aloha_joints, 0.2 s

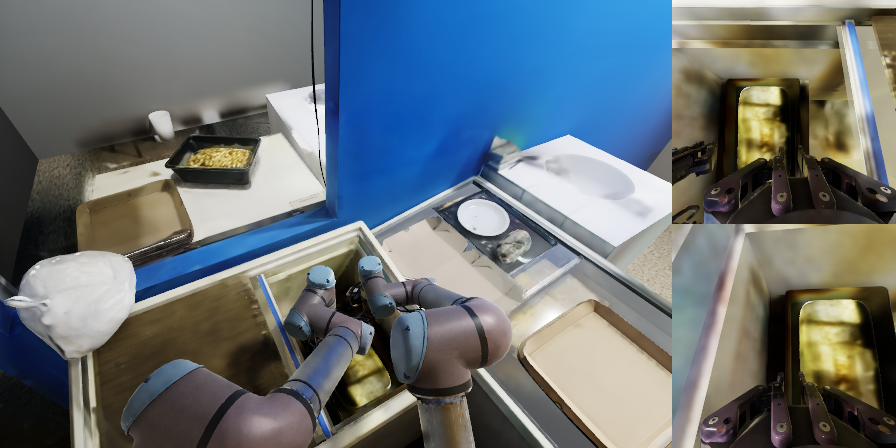R joints 86 -38 82 -127 -96 -18, 697 -248 145, -10 -9 -99, -26 96 -6, 26. L joints 51 -45 80 -122 -93 -53, 631 -47 241, -5 -1 -100, -26 97 0, 24. Camera 105 52 1262, 71 -18 -68, -25 -97 0
[0.895, -0.792, 1.390, -2.125, -1.619, -0.925, 0.27, 1.501, -0.666, 1.425, -2.224, -1.669, -0.311, 0.30]

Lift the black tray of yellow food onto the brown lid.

[0.896, -0.678, 1.423, -2.271, -1.619, -0.925, 0.28, 1.498, -0.641, 1.412, -2.237, -1.672, -0.313, 0.29]
